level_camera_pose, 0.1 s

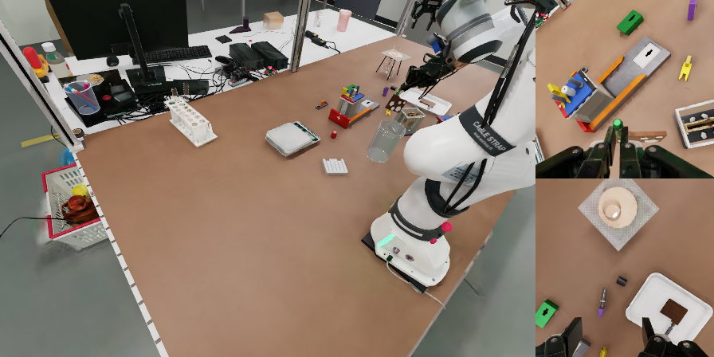R 766 361 1340, 0 100 0, 99 0 -17, 66. L 569 445 903, -28 83 48, 96 29 5, 10. Camera 672, 6 75 66, 100 -8 0
R691590585500600500599500483066 L642611476472583548596529505010

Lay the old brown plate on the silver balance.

R691590585500600500599500483067 L632611472468586540592538494000
